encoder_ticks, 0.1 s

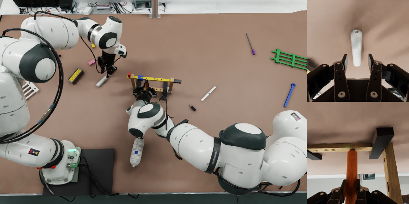R joints 113 58 -47 -100 -41 140 -56, 371 66 89, 88 -11 -46, 13 99 0, 21. L joints -19 37 -10 -102 14 108 5, 470 323 52, -38 32 -87, -65 -76 1, 44. Camera -85 30 1055, 34 0 -94, -1 -100 0
3334,2704,1511,905,1585,3636,1416,21,1837,2464,1935,888,2202,3278,2106,44

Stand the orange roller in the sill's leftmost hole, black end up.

3311,2694,1523,911,1591,3642,1390,0,1837,2464,1935,888,2202,3278,2106,44
